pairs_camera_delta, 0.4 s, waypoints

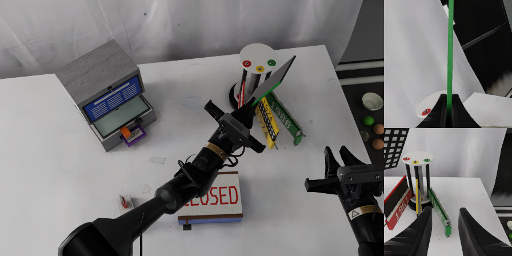R 300 53 689, -6 -73 68, 100 -8 1, 26. L 137 -55 763, 60 -75 28, 77 64 8, 4. Camera 944, -2 -47 -88

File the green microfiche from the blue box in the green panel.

R: position x=-1 y=+0 z=-5 rotation rx=+0.1 ry=-1.1 rz=+0.6 grip=+1 | L: position x=+7 y=+8 z=+13 rotation rx=+16.8 ry=-20.0 rz=+13.8 grip=-4
